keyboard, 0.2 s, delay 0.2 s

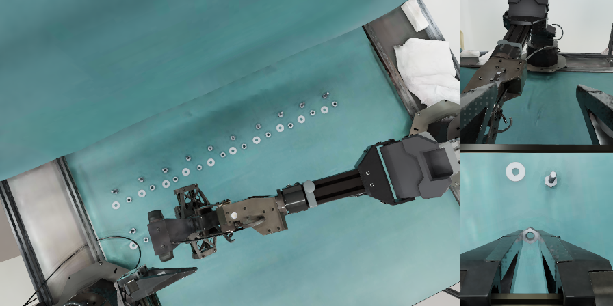R -114 708 -88, -53 83 -15, -29 -1 96, 11. L -45 453 -161, 89 -3 45, 45 0 -89, 62. Camera 760, 0 99 11, 100 0 0

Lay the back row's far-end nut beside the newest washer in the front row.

R> a1 f3 x11
